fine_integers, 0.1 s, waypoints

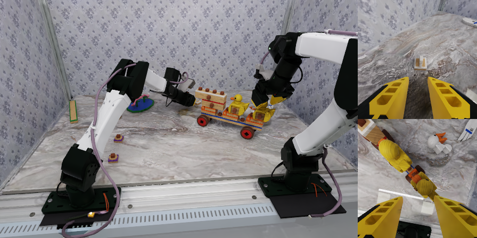R 238 -292 167, 36 8 -93, 20 -98 0, 58. L 562 -64 35, 54 -65 -54, -76 -65 1, 35. Camera -441 78 510, 86 -8 -50, -9 -100 0
23766,-29203,16686,-30295,-2991,-5837,5822,56212,-6405,3453,22222,-10201,12023,3481

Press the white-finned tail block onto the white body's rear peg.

23767,-29203,16688,-30297,-3125,-5830,5900,56603,-7170,4676,21622,-10372,12543,3415
